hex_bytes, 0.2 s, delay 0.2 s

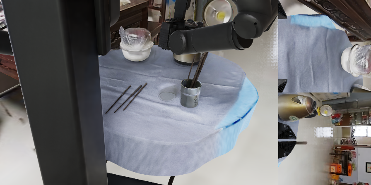R 246 419 1171, 57 21 79, 81 -1 -58, 5. L -285 602 1217, 34 60 73, 90 3 -44, 108. Camera 729, 0 52 85, 100 0 0

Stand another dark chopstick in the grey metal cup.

7FE8118077F7802805FFF800800800800800800000
